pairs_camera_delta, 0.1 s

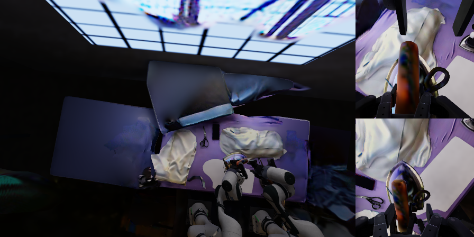R 570 383 1230, -20 11 97, 32 95 -5, 61. L 498 383 1315, 51 -18 84, 37 93 -3, 41. Camera 1493, 0 -5 -100

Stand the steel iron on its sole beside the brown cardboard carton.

R: position x=+0 y=+1 z=+0 rotation rx=-0.1 ry=+0.1 rz=+0.1 grip=-1 | L: position x=+13 y=+10 z=-2 rotation rx=-0.5 ry=+0.6 rz=+1.5 grip=-40
